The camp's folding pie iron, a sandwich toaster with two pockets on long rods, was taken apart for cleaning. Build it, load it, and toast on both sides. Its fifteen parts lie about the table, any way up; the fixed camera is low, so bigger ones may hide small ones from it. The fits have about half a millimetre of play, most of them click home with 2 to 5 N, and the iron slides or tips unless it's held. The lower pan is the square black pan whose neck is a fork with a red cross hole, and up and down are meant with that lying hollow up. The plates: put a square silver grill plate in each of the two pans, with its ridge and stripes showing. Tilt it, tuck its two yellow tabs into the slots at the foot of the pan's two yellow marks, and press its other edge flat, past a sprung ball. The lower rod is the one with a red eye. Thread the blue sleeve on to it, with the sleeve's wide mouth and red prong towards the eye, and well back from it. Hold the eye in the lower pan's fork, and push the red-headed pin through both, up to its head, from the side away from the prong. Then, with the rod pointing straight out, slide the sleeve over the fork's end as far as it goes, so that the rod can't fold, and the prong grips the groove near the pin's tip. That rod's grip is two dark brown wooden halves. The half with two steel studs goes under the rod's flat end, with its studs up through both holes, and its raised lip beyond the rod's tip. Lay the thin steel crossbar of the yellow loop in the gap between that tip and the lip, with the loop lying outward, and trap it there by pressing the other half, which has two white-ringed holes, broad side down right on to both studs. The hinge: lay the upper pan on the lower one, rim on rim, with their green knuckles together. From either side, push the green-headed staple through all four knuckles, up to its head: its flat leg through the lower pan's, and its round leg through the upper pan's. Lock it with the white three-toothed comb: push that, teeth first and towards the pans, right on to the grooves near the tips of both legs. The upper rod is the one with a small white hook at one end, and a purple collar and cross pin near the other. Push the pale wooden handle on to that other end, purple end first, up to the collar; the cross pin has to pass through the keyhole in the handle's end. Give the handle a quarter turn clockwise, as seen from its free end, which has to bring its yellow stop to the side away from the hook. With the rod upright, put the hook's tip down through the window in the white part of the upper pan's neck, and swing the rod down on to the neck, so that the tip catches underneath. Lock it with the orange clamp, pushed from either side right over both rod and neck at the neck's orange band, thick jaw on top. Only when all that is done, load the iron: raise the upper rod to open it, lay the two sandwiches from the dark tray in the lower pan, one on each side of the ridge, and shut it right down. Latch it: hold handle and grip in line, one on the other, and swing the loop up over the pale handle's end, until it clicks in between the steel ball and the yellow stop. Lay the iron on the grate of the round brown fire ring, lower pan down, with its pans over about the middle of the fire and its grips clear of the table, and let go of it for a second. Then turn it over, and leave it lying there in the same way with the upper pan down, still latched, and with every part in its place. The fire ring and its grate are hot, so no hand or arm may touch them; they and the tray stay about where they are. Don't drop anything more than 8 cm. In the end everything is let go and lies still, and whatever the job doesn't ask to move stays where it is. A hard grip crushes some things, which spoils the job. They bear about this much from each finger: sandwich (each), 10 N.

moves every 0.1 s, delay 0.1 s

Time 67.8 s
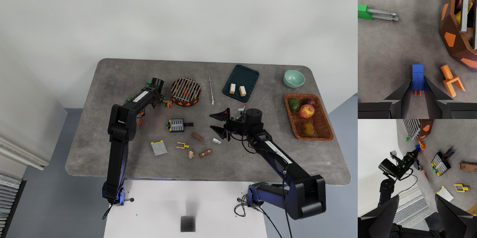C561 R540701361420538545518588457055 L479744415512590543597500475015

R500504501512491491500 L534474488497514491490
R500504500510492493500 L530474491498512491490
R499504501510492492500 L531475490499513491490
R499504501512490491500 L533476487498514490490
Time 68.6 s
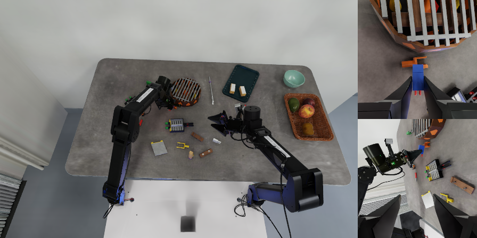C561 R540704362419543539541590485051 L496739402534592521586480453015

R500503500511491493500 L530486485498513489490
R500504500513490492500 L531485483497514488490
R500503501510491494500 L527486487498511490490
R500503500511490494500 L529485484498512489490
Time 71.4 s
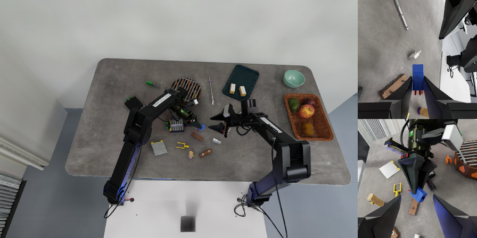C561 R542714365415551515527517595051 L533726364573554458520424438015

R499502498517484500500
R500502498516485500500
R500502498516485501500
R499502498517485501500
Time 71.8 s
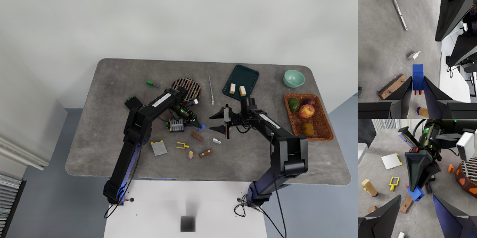C561 R542715365414550510509495600051 L533726364574553458520424438015

R499501498517485501500
R500501498517485501500
R500501498516485502500
R500502497516486503500
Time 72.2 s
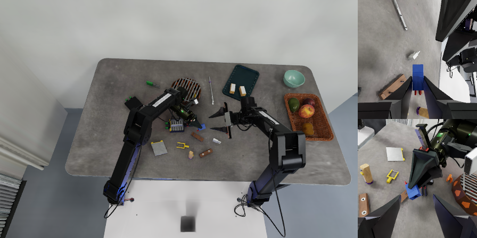C561 R542716366413549506491473596051 L533726364573553458520424438015

R499502497516486503500
R500501498517486503500
R499501498516486503500
R497502497516487504500
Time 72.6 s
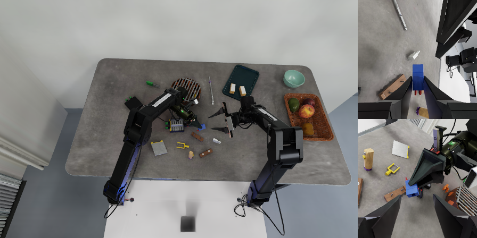C561 R543717366412547502476451584051 L533726364573553458520424438015

R494503496511491504500
R493503496506494503500
R492503497503496503500
R491503496501496502500
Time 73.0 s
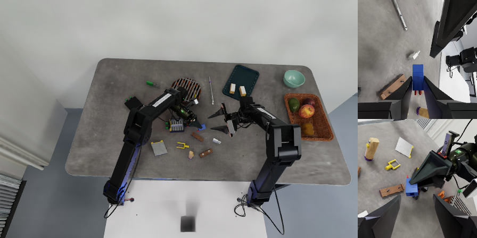C561 R542719366411545500469439573051 L533726364573553458520424438015

R491503496501497502500
R492503496500498502500
R495502497
R497501497497499502500
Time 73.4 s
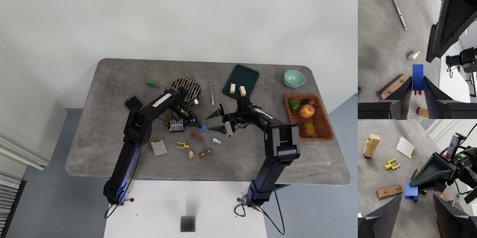C561 R539720366410545500467435568051 L533726364574553458520424438015

R498500496496499502500
R498500496497499502500
R498499496497500502500
R498499496497500502500
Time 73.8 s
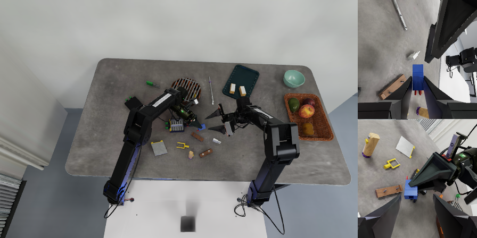C561 R539720367410544499467434568051 L533726364574553458520424438015

R499500496497500501500
R499500498
hold
hold
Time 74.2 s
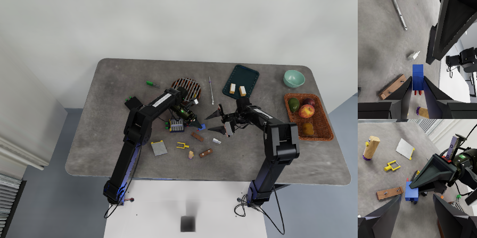C561 R539720366410543498468435569051 L533726364574553458520424438015

hold
hold
R496505499
R492509498
R491511499
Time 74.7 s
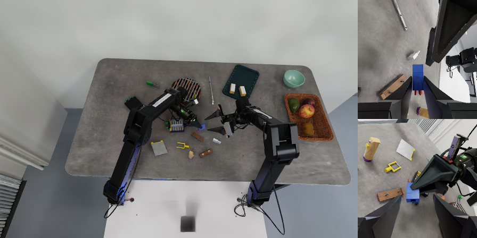C561 R538721365410543498468436570051 L533726364574553458520424438015

R493509501
R495508501
R495507501
R496506502
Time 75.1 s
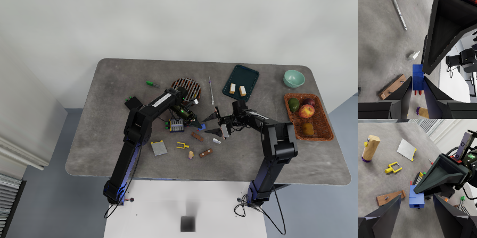C561 R535724364409542497468436570051 L533726364574553458520424438015

R496505502
R495505502
R496505501
R498503502501501499460
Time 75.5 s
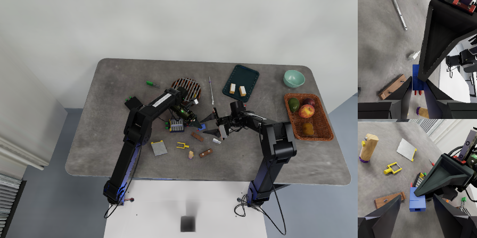C561 R533725364409542497468436570051 L533726364574553458520424438015

R501502502501501499460
R501502502501501499462
R501502501501500499478
R501502501500500499478
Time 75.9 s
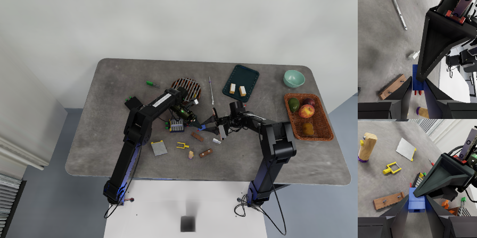C561 R533725364409542498469436570024 L533726364573554458520424438015

R501502501500500499478
R501502501
R501502501
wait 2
L500499500500500499515
L500499500500500499515
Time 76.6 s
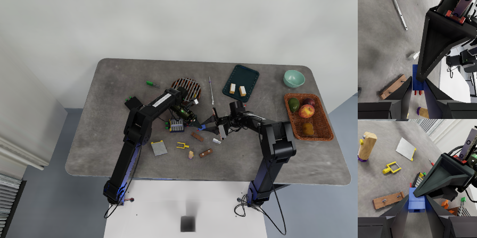C561 R533726365409542498468436570024 L533726364573554458521424438016

L500499500500500499512
R499496500
R499496500
R499496500
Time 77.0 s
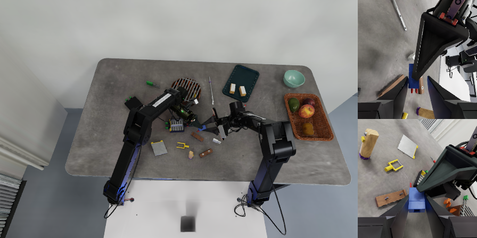C561 R533727365410544498467437570024 L533726364574553458520424438028

R498496499
R499497500
hold
L495497502
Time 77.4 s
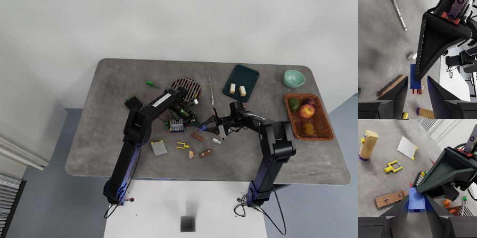C561 R533726365410543498468436570024 L533726364574553459520424438028

L491494505
R511496505496507497490 L488492506
R523493511492513494490 L487492506
R532493513489518493490 L496503506504501506500
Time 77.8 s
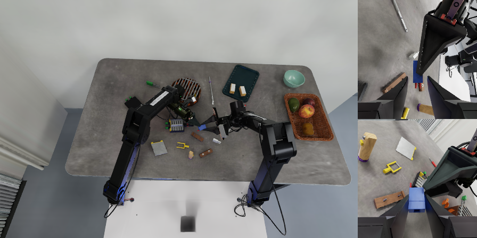C561 R534725365410544500470438572024 L530723366574553459520424438028

R534496513487519492490 L504514507509502510500
R533495510487519493490 L514525507514502514500
R533495509487519493490 L519530508515500515500
R534494507487520494490 L524528512517497514505
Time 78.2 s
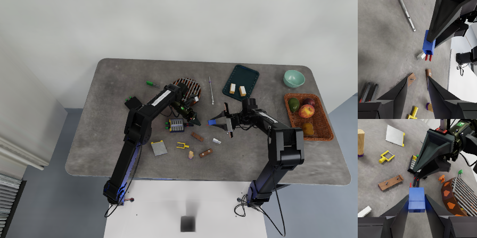C561 R547721370415551514484450585024 L532726369567565465525435428028

R534495506487520494490 L526527514517496512505
R534494505487520494490 L527524516518494511500
R534494504488520495490 L528521517518492510500
R534494502488521496490 L530516518519490508500
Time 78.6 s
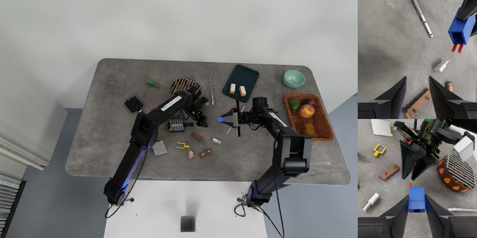C561 R559718372423559525502463593024 L542734373558580484535457417032

R534494500488521496490 L531513518519489506500
R534494499488521496490 L531508517519488503500
R534493498489521496490 L531506516518487502500
R533493496490521497490 L531502515518486500500
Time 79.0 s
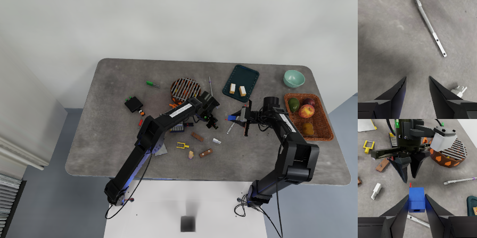C561 R571715373434566535524475594024 L553737378554584509546480414032

R533493495490521498490 L532498514518486498500
R533493494490522498490 L531497512517485496500
R533493492490522498490 L530498510516484495500
R532493491491522498490 L528502508515484493500
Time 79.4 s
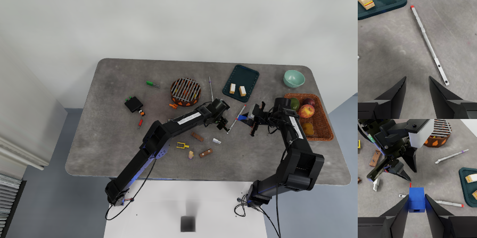C561 R584711370447573543550486585024 L566735381553576538560499420032

R531493490491522498490 L528505505514484491500
R531493488491522498490 L526509503514483489500
R531492487492522499490 L524510501513483488500
R530492486492522499490 L524512502512484487500
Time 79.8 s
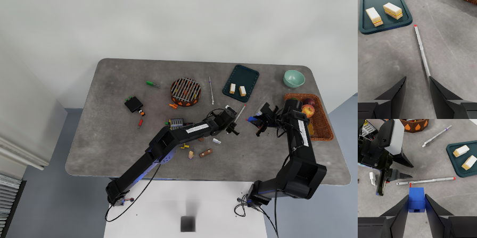C561 R593709366458578547568493573024 L575737381552564556571504430032

R529492485493522499490 L523514505511484487500
R528492484493523499490 L513510506507489491500
R527492483493523499490 L504503505503493495500
R526492482494523499490 L500497505501496497500
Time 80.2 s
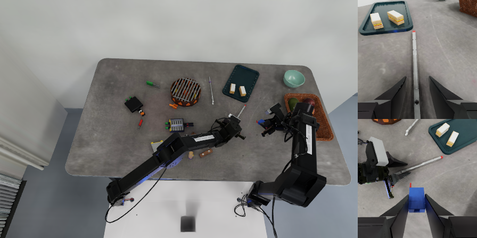C561 R604705360473583550587499549024 L583741381551551569580502440032

R526492480494523499490 L498500504501497498500
R525492479494523499490 L498503503
R524492479495523500490 L498502503
R523492478495523500490 L499501502
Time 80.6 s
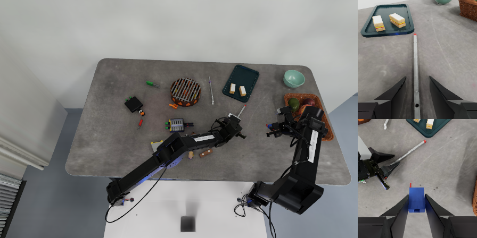C561 R612703353485586549596501527024 L583741382551550570581502441032

R522492477495523499490 L499502501
R521492476496523499490 L500502501
R520492475496523499490
R514495484497516499490
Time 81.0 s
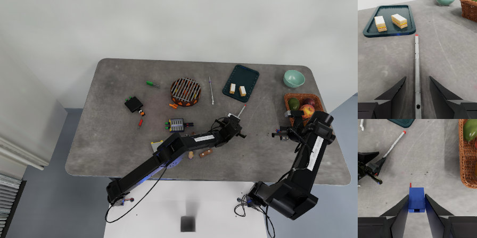C561 R619700345498588547600503500024 L582741382550549571581501442032

R511495486498514499490
R511495485498514498490
R512494484498515498490
R510496489498510498490
